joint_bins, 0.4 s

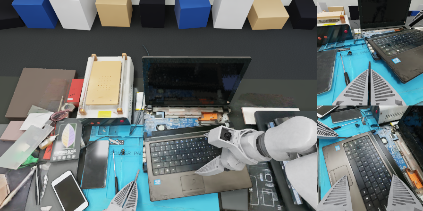R joints -32 -59 -51 -89 10 -36 74, 581 -253 80, 16 41 -90, 95 -30 4, 119. L joints 97 16 34 -132 -28 54 37, 485 -17 16, 79 -23 -57, -28 -96 -1, 2. Camera 393 -108 752, 48 1 -88, 1 -100 0

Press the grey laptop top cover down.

128 128 128 128 128 128 128 252 128 128 127 127 128 129 128 0
